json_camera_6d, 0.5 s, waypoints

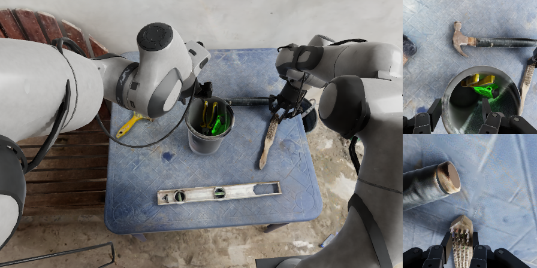R 297 -60 1129, -28 70 66, 92 39 -1, 30. L -23 -104 860, 18 22 96, 98 -5 -18, 57. Camera 1005, 5 -42 -91
{"right": {"position": [0.297, -0.060, 1.129], "rotation": [0.261, -0.603, 0.754, 0.923, 0.386, -0.010], "gripper": 0.030}, "left": {"position": [-0.023, -0.104, 0.860], "rotation": [-0.013, -0.974, 0.227, 0.983, -0.055, -0.176], "gripper": 0.057}}

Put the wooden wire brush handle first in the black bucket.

{"right": {"position": [0.296, -0.059, 1.127], "rotation": [0.264, -0.601, 0.754, 0.924, 0.382, -0.018], "gripper": 0.000}, "left": {"position": [-0.082, -0.122, 0.865], "rotation": [-0.023, -0.851, 0.525, 0.874, -0.272, -0.403], "gripper": 0.056}}
